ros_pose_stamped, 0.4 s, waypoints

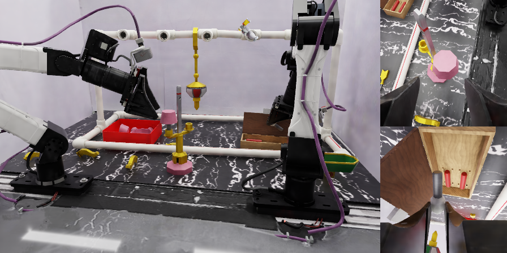R 391 -284 92, 24 18 -95, -96 18 -21, 20. L 115 56 193, 24 -90 -38, -97 -24 -5, 67. Camera -589 -155 383, 94 15 -31, 16 -99 0
right_pose: {position: {x: 0.3908, y: -0.2839, z: 0.0917}, orientation: {x: -0.639, y: 0.754, z: -0.007, w: 0.153}}
right_gripper: {position: 0.0196}
left_pose: {position: {x: 0.1150, y: 0.0555, z: 0.1928}, orientation: {x: 0.643, y: -0.524, z: 0.453, w: 0.328}}
left_gripper: {position: 0.0675}

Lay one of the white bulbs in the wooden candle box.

right_pose: {position: {x: 0.3927, y: -0.2936, z: 0.0841}, orientation: {x: -0.629, y: 0.764, z: -0.026, w: 0.142}}
right_gripper: {position: 0.0055}
left_pose: {position: {x: 0.1147, y: 0.0554, z: 0.1928}, orientation: {x: 0.642, y: -0.524, z: 0.453, w: 0.328}}
left_gripper: {position: 0.0677}
